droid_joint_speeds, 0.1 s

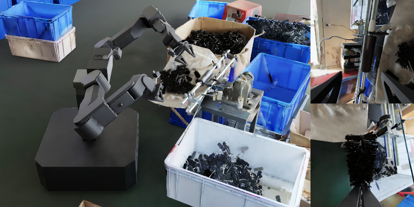R joints -118 88 85 -109 -92 38 78, 456 -382 128, 61 21 -76, 73 -51 44, 1. L joints 122 -15 -97 88 59 -22 -42, 612 -95 195, 67 -53 -52, -52 17 -83, 65. Torso joints 299. Base. Camera 418 -1826 1095, 0 83 -56, 100 0 0

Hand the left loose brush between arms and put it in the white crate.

[0.01, 0.06, 0.09, -0.16, 0.44, 0.00, 0.23, 1.00, -0.07, 0.21, -0.27, 0.07, -0.42, 0.11, -0.09, 0.34, 0.000, 0.000, 0.000, 0.00]
